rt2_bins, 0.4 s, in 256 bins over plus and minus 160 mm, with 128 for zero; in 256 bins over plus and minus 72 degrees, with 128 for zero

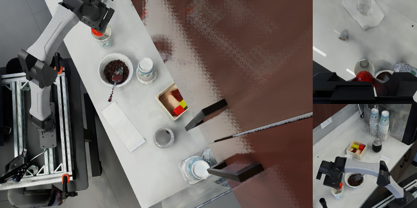R 279 346 169, 20 26 -94, 78 -62 0, 54. Camera 444 -199 1246, 3 19 -98, 99 -12 1

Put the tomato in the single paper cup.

0 128 128 127 128 128 128 87
